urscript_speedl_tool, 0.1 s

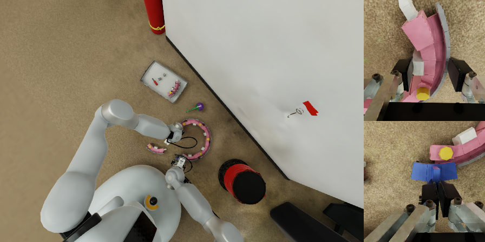R -11 1203 -196, 7 99 11, 89 -1 -46, 8. L -15 1246 29, 10 99 12, -80 1 60, 47. Camera 1267, 0 100 6, 100 0 0

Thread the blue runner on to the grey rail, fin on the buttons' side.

speedl(in_tool([0.002, 0.070, 0.005, 0.05, 0.02, -0.45]), a=5) # right
rq_move(255) # right
speedl(in_tool([0.000, 0.000, 0.000, 0.00, 0.00, 0.00]), a=5) # left
rq_move(201) # left
